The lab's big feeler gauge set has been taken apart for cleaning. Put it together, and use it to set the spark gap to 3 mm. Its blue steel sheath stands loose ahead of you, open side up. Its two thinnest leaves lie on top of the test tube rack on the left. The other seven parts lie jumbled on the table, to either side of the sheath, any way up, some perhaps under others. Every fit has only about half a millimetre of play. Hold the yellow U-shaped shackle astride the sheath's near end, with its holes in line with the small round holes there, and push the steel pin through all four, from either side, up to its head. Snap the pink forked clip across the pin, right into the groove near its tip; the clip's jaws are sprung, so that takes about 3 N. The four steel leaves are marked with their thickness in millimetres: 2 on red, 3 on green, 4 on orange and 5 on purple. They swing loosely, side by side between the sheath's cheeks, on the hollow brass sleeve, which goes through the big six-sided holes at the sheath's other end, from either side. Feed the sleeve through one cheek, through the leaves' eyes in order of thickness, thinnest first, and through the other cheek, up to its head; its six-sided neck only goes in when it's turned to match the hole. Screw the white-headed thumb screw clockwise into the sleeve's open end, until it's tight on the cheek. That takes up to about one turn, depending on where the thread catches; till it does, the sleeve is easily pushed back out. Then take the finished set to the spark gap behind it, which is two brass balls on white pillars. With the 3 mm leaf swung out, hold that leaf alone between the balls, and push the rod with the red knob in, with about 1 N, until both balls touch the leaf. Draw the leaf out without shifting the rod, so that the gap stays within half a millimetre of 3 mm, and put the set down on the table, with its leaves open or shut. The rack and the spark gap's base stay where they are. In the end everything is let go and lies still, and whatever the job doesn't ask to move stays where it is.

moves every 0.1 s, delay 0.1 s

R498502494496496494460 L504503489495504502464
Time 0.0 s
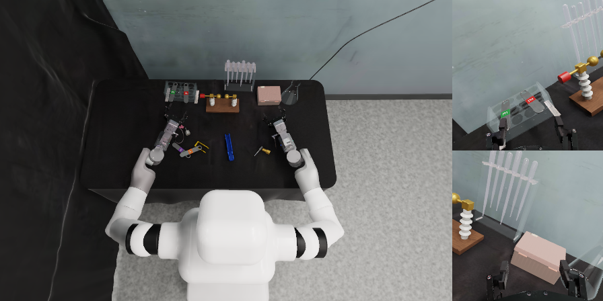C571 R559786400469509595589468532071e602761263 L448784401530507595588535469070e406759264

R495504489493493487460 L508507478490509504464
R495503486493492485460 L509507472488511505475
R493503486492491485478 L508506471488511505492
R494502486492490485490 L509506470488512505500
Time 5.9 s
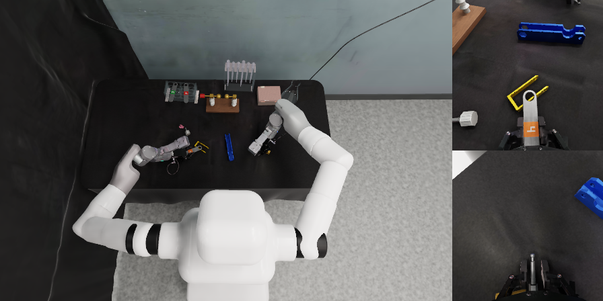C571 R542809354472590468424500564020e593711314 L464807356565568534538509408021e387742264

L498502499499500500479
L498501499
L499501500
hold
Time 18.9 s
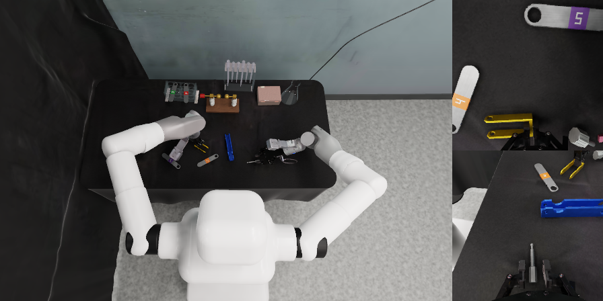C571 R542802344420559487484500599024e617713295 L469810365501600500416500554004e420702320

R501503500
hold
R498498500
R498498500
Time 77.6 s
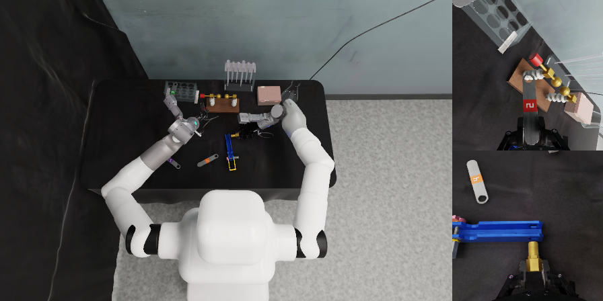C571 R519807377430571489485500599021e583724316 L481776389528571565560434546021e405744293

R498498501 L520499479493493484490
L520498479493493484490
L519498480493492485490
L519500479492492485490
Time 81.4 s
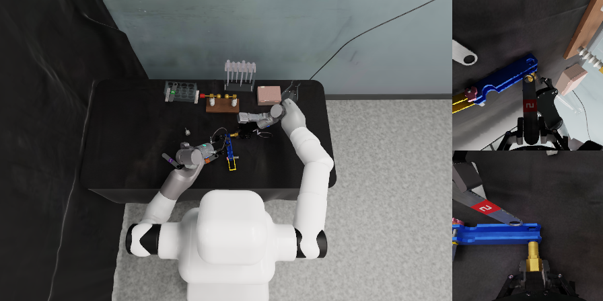C571 R518807377430570489485500599021e582723316 L507783359557566549488447584021e430770264

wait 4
R499500500500501500490
R499500499
hold
hold
R500500500
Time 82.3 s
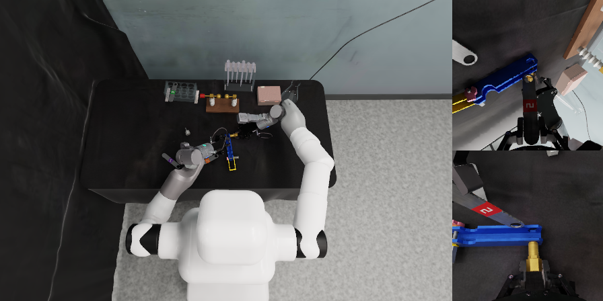C571 R518807377429570490486500599021e582723316 L507783359557566549488447584021e430770264

hold
R499500500
hold
R499500500
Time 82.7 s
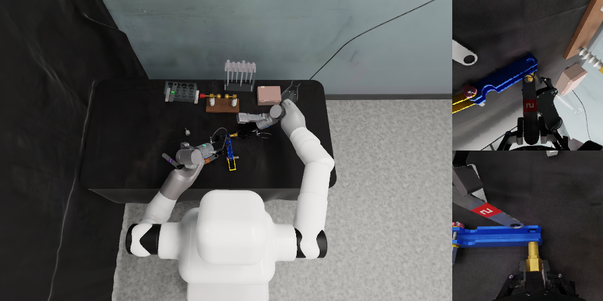C571 R517807377430570490486500599021e582723316 L507783359557566549488447584021e430770264

hold
R498500500
R498500500
R498500499
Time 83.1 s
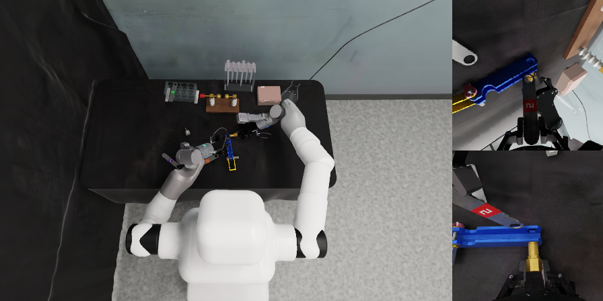C571 R517807377430570490486500599021e582723316 L507783359557566549488447584021e430770264

R498500499
hold
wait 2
R498500500 L500503502506499500490
R497500500 L499505505512499501490
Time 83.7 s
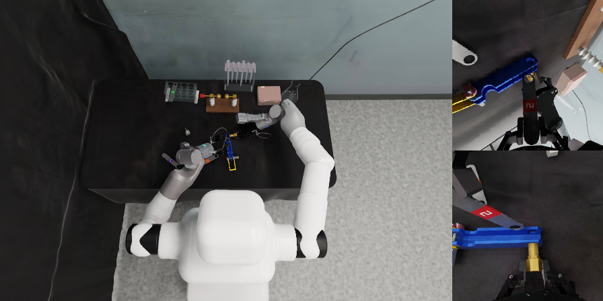C571 R517807377430570490486500599021e582722316 L507783360557564551488445583021e430770263

R497500500 L501508498507501501490
R498500499 L501508498506501501490e504502483
R498500499 L500506502510500501490e504502480
R498500500 L501509500509499501490
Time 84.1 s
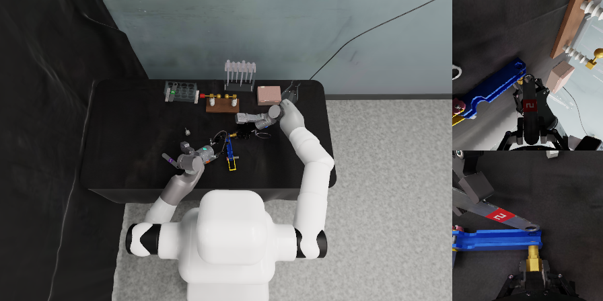C571 R516807376430570490486500599021e582722316 L507785362556555562488432572021e430771257

R498500500 L500507498504500501490
R497500500 L502504496
R497500500 L501501498
R496500499 L501501498
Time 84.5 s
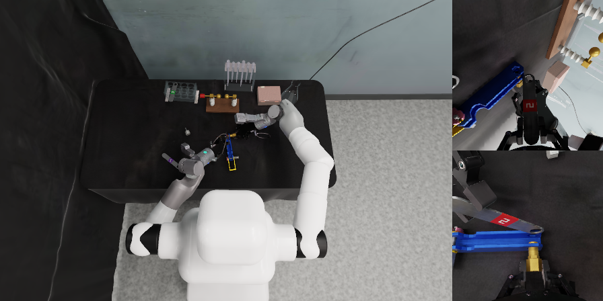C571 R515807376430570490486500599021e582722317 L507786362555553564488429569021e430771254

R497500499 L501501498
L501501498
hold
hold
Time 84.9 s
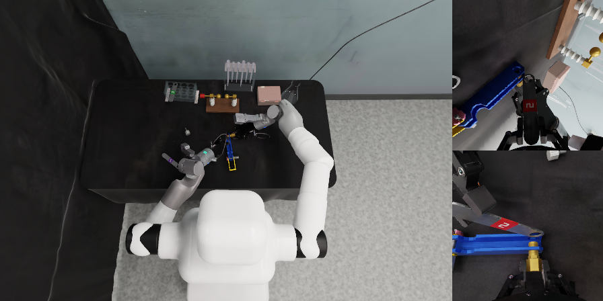C571 R514807376430570490486500599021e582722317 L507786362555553564488429569021e430771254

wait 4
L500501500
L500502500
L500505500
L500507500
L500507500
L499507500
L499508500
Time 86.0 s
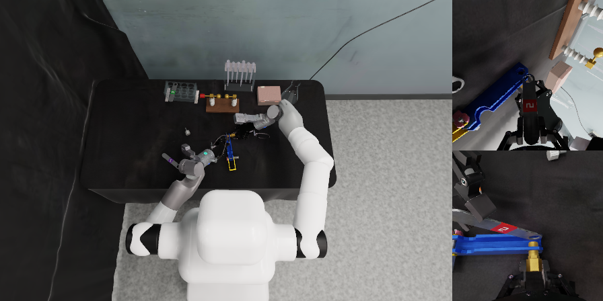C571 R514807376430570490486500599021e582722317 L507789362555553564488429569021e430771253

L499508500
L500507500
L500507500
L500506500
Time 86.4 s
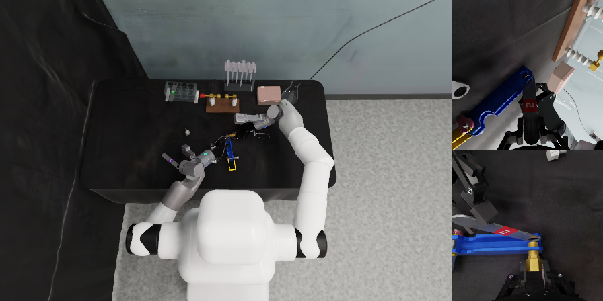C571 R514807376430570490486500599021e582722317 L507791362555553564488429569021e430771252

L500505501
L500503501
hold
hold
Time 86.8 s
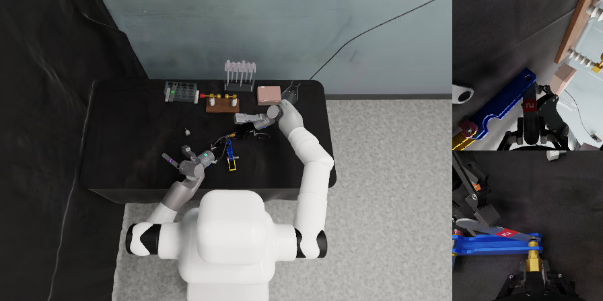C571 R514807376430570490486500599021e582722317 L507793362555554564489429569021e430771252

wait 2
L501500500
hold
L501500500
hold
L501500501
L501500501
hold
L501500500
L502500500
L502500500
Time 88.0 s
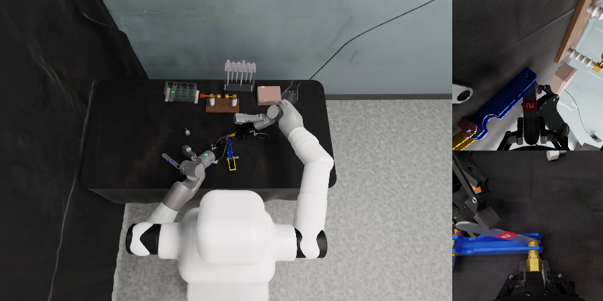C571 R514807376430570490486500599021e582722317 L508793362555554564488429569021e430771252

L502500501
L502500501
L502499501
L502500500
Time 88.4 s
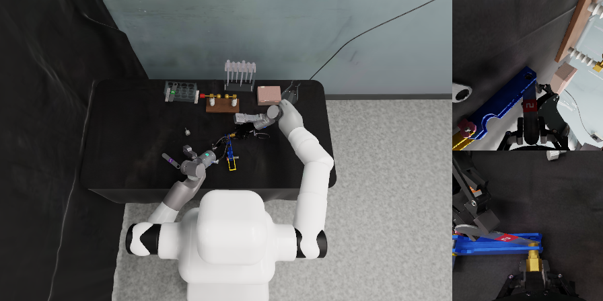C571 R514807376430570490486500599021e582722317 L508793362555554564488429569021e431771253

L503500500
L503500500
L503500501
hold
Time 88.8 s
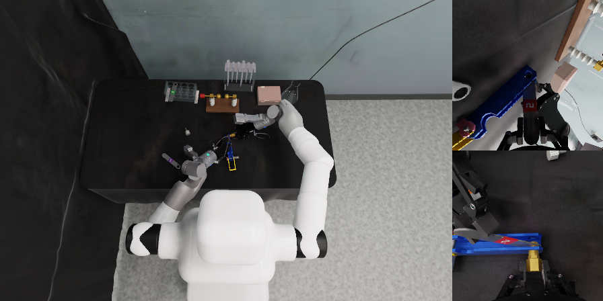C571 R514807376430570490486500599021e582722317 L509793362555554564488429569022e431771253

hold
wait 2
L499500500500500500514
L498499499500500500509
L495496495500500500506
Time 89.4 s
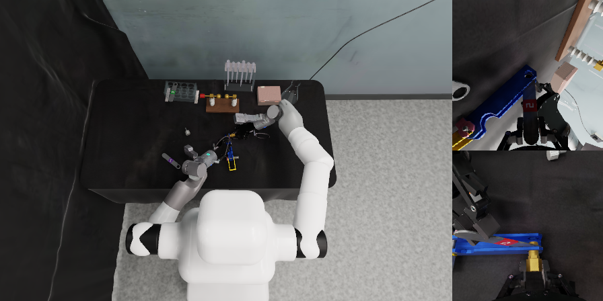C571 R514807376430570490486500599021e582722317 L509793362555553564488429569029e431771252

L491493491
L487492491
L485491492
L477491500502502504500
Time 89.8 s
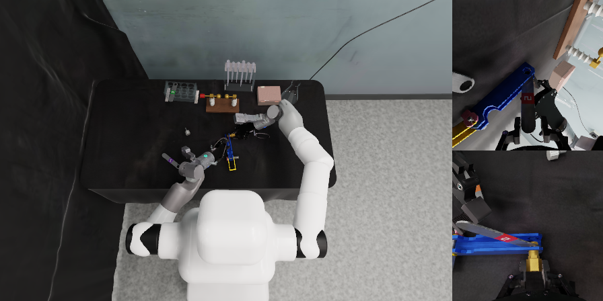C571 R514807376430570490486500599021e582722317 L506790359555553564488429569029e428770251

L470491508505504509500
L468493518508505513500
L472495523510506515500
L473497524509507516500
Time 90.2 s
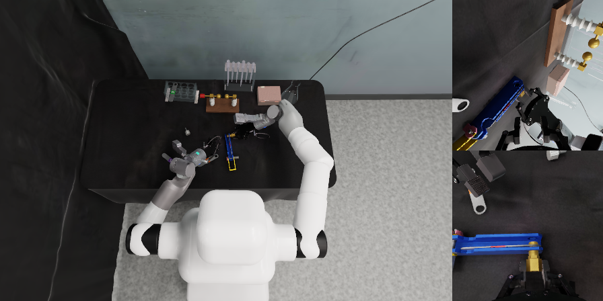C571 R514807376430570490486500599021e582722317 L495787364552555566505422562029e420768255

L474498524509507516500
L474498524509507516500
L475499523508508516500
L474498524508508517500
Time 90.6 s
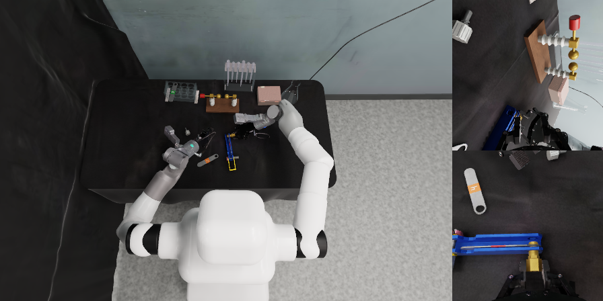C571 R514807376430570490486500599021e582722317 L486786373547557567527418551029e413764262

L474498524508507517500
L474497524508507516500
L475497524507507516500
L474498524507507517500
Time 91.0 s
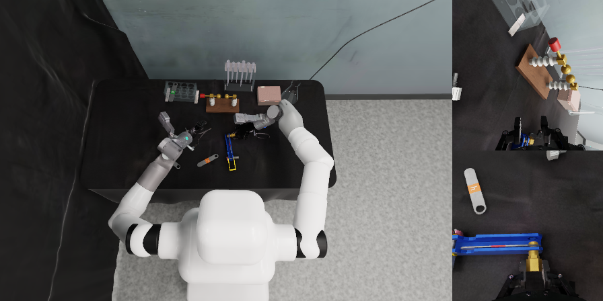C571 R514807376430570490486500599021e582722317 L476785382541560569551422537029e407759270

L474497524507508516500
L473498523506508516500
L473498524506508517500
L474497524506508517500
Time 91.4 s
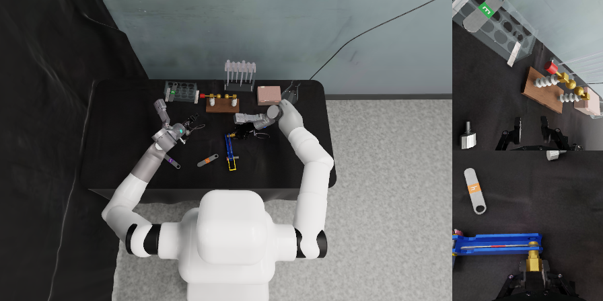C571 R514807376430570490486500599021e582722317 L467784392535562571572434522029e403753277

L474497524506507517500
L474497524505507516500
L474498523505508516500
L473497524505508517500
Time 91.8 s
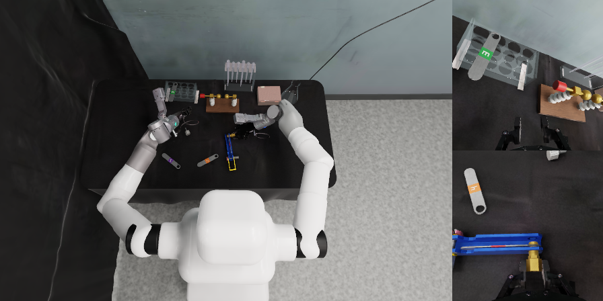C571 R514807376430570490486500599021e582722317 L457784401528563572587452508029e401748284

L473498523504508517500
L474496524504508517500
L474497523504507516500
L484497514503504510500
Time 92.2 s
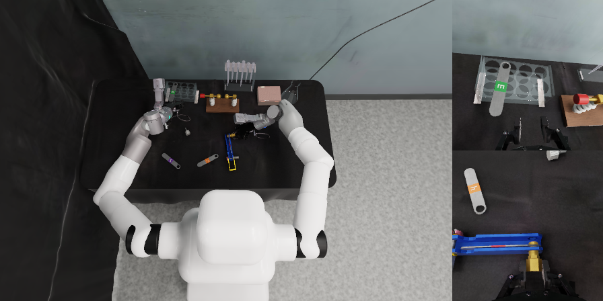C571 R514807376430570490486500599021e582722317 L447783411522564574596474493029e399742290

L485499511502503508500
L486500512501505510500
L484499513501504510500
L488497510501503507500
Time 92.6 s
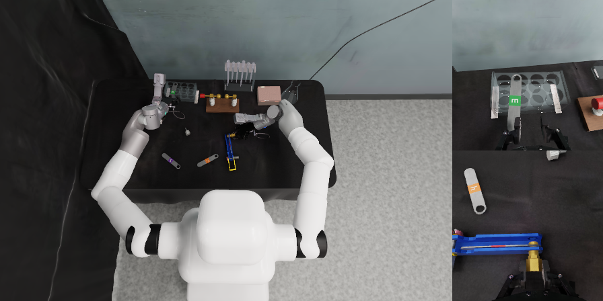C571 R514807376430570490486500599021e582722317 L441782416518564574598489486029e399738293

L492502506501502504500
L494505505501501503500
L495507503500501503500
L496506503500501503500
